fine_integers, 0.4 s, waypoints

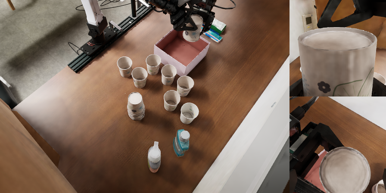R 394 -79 304, 57 56 -61, 69 -72 -2, 92. L 405 -71 250, 23 -97 -1, -97 -23 2, 66. Camera 665 -661 871, -30 35 -89, 76 65 0
39364,-7923,30352,-23654,-9317,-11592,9206,40479,-7079,25028,14004,-10801,13593,6588

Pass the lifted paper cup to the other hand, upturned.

36042,-10482,32500,-23688,-8351,-13123,9190,40480,-7079,25030,14607,-9293,12241,6032
